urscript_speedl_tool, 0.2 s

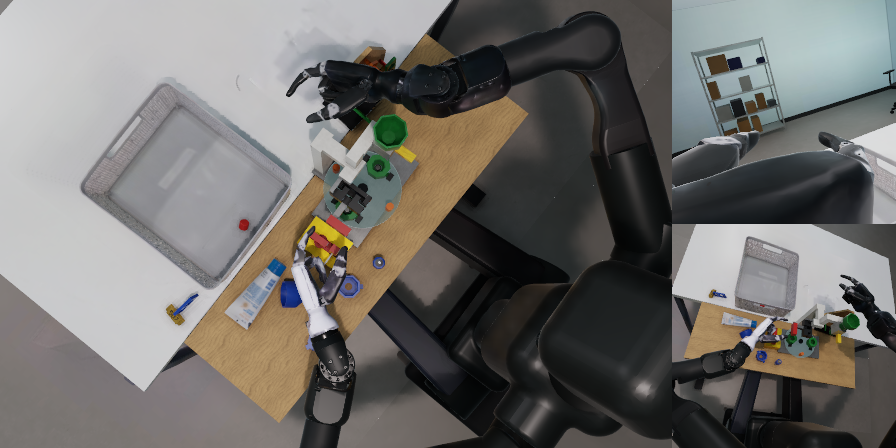R -51 986 292, -82 -16 -54, -57 24 79, 50, tips -30 88 162, -35 155 176, -32 94 110, -52 98 108, -68 101 103. L -11 1158 86, 59 -9 81, -81 1 59, 57, tips -7 102 161, -6 180 165, 9 105 109, 27 109 111, 48 115 108. Camera 1351, 0 99 10, 100 0 0

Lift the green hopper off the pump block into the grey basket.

speedl(in_tool([-0.005, -0.007, -0.092, 0.14, 0.09, -0.13]), a=5) # right
rq_move(57) # right
set_thumb([0.000, 0.000, 0.000]) # right
set_index([0.000, 0.000, 0.000]) # right
set_middle([0.000, 0.000, 0.000]) # right
set_ring([0.000, 0.000, 0.000]) # right
set_little([0.000, 0.000, 0.000]) # right
speedl(in_tool([0.000, 0.000, 0.000, 0.00, 0.00, 0.00]), a=5) # left
rq_move(6) # left
set_thumb([0.000, 0.000, 0.000]) # left
set_index([0.000, 0.000, 0.000]) # left
set_middle([0.000, 0.000, 0.000]) # left
set_ring([0.000, 0.000, 0.000]) # left
set_little([0.000, 0.000, 0.000]) # left
